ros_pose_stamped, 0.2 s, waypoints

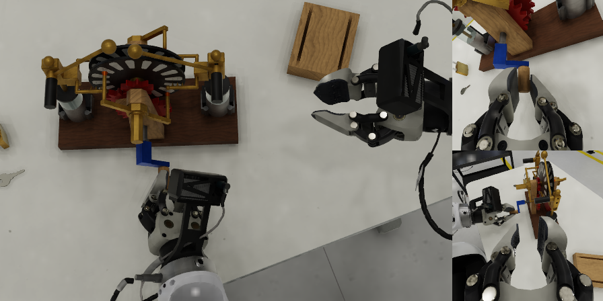R 443 -139 239, 40 89 -24, 91 -41 -1, 25. L 459 63 54, 93 -3 -36, -22 -84 -50, 16. Camera 204 50 925, 30 -9 -95, -29 -96 0
right_pose: {position: {x: 0.4428, y: -0.1387, z: 0.2391}, orientation: {x: -0.663, y: -0.426, z: -0.515, w: 0.337}}
right_gripper: {position: 0.0248}
left_pose: {position: {x: 0.4587, y: 0.0632, z: 0.0539}, orientation: {x: -0.789, y: 0.240, z: -0.546, w: 0.150}}
left_gripper: {position: 0.0159}

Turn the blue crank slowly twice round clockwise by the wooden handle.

right_pose: {position: {x: 0.4427, y: -0.1386, z: 0.2390}, orientation: {x: -0.662, y: -0.426, z: -0.516, w: 0.337}}
right_gripper: {position: 0.0247}
left_pose: {position: {x: 0.4602, y: 0.0693, z: 0.0476}, orientation: {x: -0.789, y: 0.241, z: -0.545, w: 0.150}}
left_gripper: {position: 0.0000}
